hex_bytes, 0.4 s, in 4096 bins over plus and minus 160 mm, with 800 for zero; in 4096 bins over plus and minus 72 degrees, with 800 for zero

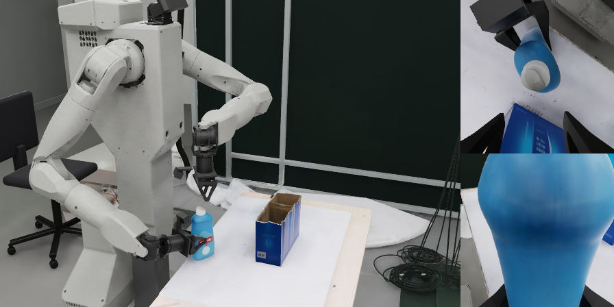R -104 891 1572, 76 18 63, 64 -1 -77, 42. L -85 726 1577, 0 100 0, -21 0 98, 50. Camera 965, 0 34 94, 100 0 0

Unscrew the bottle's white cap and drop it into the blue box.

800800800800800800A5988E80A80A7FE7FD82E6C0
